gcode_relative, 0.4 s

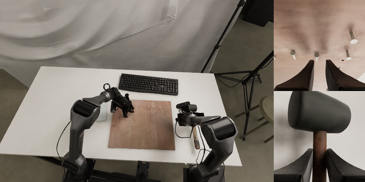R 324 -319 53, 45 -47 -76, 2 -84 53, 19. L 358 60 35, 1 -49 -87, 100 2 -1, 16. Camera -104 15 946, 56 2 -83, 5 -100 1

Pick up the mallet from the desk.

T1 G91 G1 X-0.2 Y0.4 Z4.1 A0.1 B-0.1 C0.2 S0.0
T2 G91 G1 X0.3 Y-0.8 Z-0.3 A0.0 B0.4 C0.4 S16.1
